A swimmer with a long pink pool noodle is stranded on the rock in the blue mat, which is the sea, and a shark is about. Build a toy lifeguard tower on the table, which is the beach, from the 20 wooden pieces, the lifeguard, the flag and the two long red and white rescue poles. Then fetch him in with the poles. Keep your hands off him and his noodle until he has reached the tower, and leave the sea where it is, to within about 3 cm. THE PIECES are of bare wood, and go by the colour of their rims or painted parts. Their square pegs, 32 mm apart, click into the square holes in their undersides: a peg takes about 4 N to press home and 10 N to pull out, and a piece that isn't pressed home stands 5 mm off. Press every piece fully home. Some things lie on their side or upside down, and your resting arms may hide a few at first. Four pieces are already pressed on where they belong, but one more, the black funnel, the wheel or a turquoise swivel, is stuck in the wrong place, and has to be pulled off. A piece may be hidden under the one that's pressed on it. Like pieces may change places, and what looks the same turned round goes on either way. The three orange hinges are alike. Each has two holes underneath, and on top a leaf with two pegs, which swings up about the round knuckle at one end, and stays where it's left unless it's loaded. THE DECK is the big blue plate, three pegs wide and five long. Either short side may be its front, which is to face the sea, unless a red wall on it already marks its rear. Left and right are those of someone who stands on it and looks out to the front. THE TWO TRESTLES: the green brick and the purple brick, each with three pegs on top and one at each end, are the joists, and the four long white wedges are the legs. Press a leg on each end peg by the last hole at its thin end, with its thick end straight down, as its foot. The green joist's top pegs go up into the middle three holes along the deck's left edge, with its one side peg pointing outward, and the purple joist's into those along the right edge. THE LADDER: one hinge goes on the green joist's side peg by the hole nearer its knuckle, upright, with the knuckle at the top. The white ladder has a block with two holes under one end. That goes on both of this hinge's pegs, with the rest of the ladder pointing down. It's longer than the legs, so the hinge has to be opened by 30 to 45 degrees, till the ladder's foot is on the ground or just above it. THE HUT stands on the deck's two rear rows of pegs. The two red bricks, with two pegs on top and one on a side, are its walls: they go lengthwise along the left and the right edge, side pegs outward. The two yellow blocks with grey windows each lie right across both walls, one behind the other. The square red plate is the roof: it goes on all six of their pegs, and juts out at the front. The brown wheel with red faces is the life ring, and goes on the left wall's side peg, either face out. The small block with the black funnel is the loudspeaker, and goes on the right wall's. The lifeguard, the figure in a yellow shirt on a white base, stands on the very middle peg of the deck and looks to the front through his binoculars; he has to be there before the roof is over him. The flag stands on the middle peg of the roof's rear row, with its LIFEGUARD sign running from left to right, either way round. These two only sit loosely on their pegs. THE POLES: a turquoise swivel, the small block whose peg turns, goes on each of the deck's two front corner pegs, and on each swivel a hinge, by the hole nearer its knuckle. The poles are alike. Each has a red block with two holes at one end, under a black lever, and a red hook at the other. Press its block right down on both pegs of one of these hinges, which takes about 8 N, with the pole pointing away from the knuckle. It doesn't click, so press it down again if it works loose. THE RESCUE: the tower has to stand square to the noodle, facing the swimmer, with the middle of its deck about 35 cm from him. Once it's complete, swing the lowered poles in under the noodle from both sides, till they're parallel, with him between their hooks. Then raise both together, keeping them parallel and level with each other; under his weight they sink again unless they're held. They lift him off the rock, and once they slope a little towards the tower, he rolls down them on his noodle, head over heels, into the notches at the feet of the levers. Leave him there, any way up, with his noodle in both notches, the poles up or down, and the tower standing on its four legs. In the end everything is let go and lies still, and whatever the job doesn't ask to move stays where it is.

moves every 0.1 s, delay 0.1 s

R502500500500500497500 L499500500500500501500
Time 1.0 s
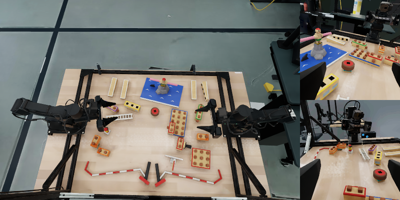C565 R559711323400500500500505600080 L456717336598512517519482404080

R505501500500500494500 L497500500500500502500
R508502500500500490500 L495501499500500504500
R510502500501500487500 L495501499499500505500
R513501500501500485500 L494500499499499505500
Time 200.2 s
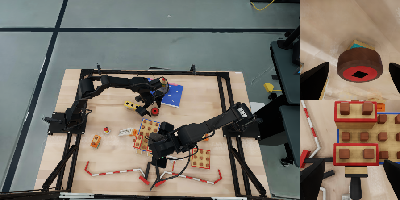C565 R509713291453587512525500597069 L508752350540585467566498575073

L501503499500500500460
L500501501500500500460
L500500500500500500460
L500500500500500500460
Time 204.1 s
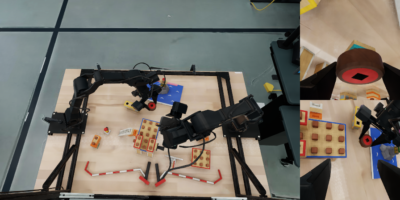C565 R521694314455577545526463589054 L504742354540585467566498575051

R505496508505500500500 L497492502
R505500509504500500500 L498492501501503499490
R506503512505500499500 L497491499502505498490
R506503514506501499500 L497490498503506498490
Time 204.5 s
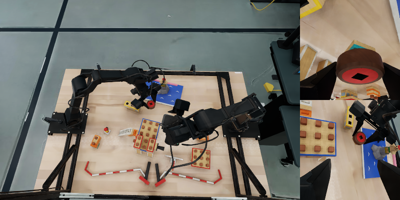C565 R523693318455574550526457587054 L503738355540585466568497574051

R506502515506501499500 L497490497502505498490
R506503514506500499500 L497490498502505498490
R505503513506500499500 L497489499502505498490
R503502509504500499500 L498492499502504498490
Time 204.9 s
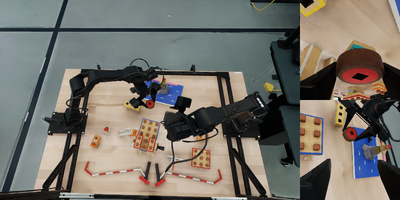C565 R526694324457570556526450583054 L502734354540585466573493568051

R500504508 L498494498502504498490
R497508509501500500500 L498494497502505498490
R495510511 L498494496502506498490
R495510511501500500500 L498494495502506498490
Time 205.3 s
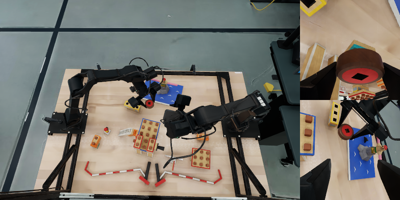C565 R525697328457569558525447581054 L501732353540585465577489562051

R495509511 L499493496502506497490
R496508509 L499494496502505498490
R498504504 L498492493503508497490
L497490491504511496490
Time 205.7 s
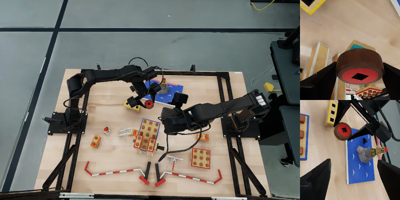C565 R523700332457568559525447581054 L500730352540584464581486556051

L498491491504511495490
L499491491505511494490
L500490490505512493490
L500492493504510494490
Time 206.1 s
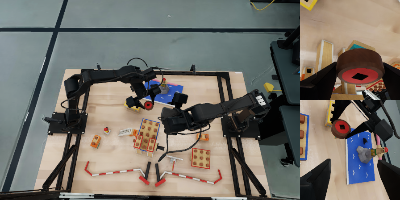C565 R523700332457569559525447581054 L500726348540584463588477542051

L502491494503509492490
L504489493504510489490
L503492495503508492490
L505492496503507492490
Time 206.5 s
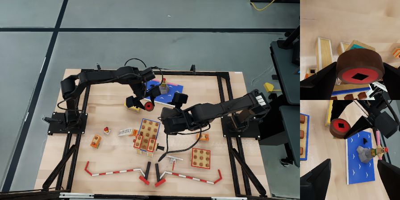C565 R523700332457569559525447581054 L501723345545580461589464528051

L507491496503508489490
L506492496503507491490
L506492497503506490490
L508489497503507488490
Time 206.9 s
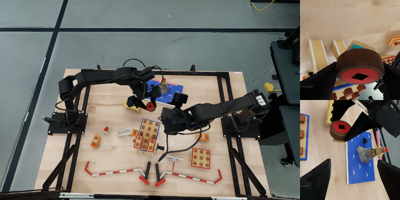C565 R523700332457569559525447581054 L503720344551576459586452518051

L506491498502506490490
L505491498502505490490
L506491498502504490490
L507490498503505489490
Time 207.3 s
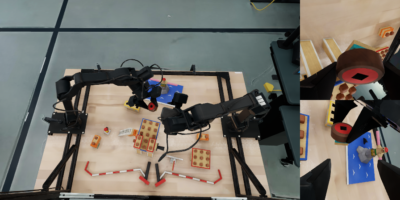C565 R523700332457569559525447581054 L505717343558569457579440511051

L506490498503505490490
L505491498502504491490
L504492499502503491490
L503493500502503492490
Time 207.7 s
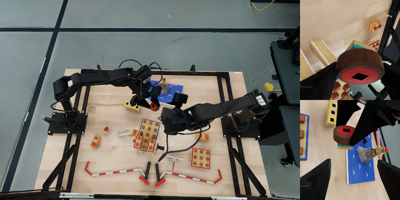C565 R523700332457569559525447581054 L508713342564562456571430504051

L502495500501502495490
L502495499501502496490
L502495499501502495490
L502494499501502494490
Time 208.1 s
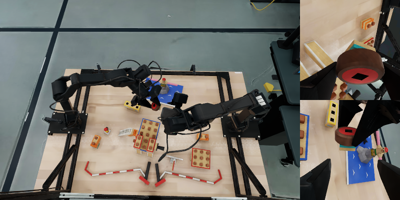C565 R523700332457569559525447581054 L509711342568558455565424501051

L502494499501502494490
L502494499502502495490
L501495499502502495490
L501496500501502496490
